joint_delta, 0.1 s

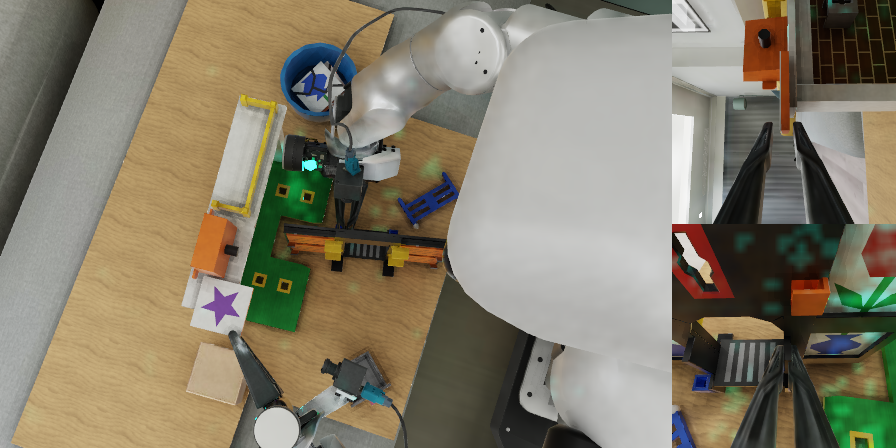R joints -70 -18 119 46 36 37 -42, 245 -21 65, -20 84 -50, 97 23 0, 4. L joints -20 53 -39 -8 42 18 -7, 298 141 183, 78 -63 0, 0 0 -100, 16. Camera 202 130 955, 6 -17 -98, -94 -34 0

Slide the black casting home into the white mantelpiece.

R489466488430529478551496 L482484495513504489499501
